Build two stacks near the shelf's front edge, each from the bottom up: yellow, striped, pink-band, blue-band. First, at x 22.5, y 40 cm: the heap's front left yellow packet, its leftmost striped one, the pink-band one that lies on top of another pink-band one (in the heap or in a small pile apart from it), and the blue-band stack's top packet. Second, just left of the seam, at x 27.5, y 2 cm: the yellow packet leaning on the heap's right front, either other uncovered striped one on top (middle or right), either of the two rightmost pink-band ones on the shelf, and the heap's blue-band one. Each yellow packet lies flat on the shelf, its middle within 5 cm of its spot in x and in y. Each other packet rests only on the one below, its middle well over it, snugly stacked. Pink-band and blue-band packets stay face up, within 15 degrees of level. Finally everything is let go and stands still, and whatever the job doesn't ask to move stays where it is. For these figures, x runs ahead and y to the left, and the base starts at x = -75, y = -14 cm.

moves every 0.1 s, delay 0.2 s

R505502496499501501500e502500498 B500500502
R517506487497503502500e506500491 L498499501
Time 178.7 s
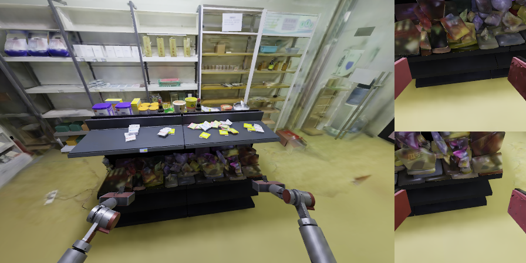C533 R607696396504566575600497497084e610657257 L390704382497566575600501503084e387660243 E500534

R539513473495507504500e513501482 L498498501
R558517457493511507500e520500472 L499498501
R573517442491514508500e526498465
R585512430490516508500e532494459
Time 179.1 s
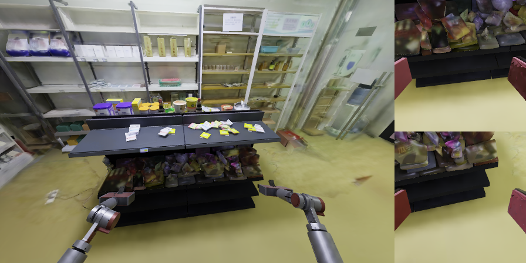C533 R623701384506572569599504486084e615657250 L390704382497566575600501503084e387660243 E500534

R592505418489518508500e536490453
R594493410490518507500e540484449
R592477409492517506500e542478448
R587463409492516504500e544471448
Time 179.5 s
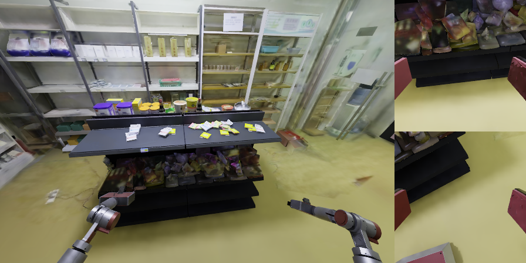C533 R667701344514584553589513456084e632651228 L390704382497566575600501503084e387660243 E500534

R578448414493514503500e544464451
R565436421494510501500e543458455
R552427432495507499500e541454460
R539424444495505498500e539451467
